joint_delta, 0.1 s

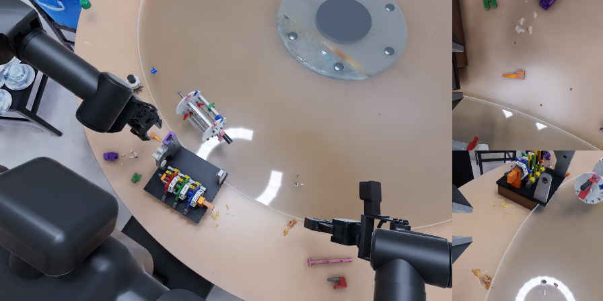R joints -63 -88 67 -101 -59 68 66, 319 -402 238, -10 62 -78, 44 -67 -60, 28. L joints -105 43 -118 -133 -122 -69 20, 325 164 161, 4 -1 -100, 99 -14 4, 45. Camera 162 -221 1010, 26 16 -95, 52 -85 0

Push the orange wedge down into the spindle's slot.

R500506500511500504505500 L507502460521454537526499
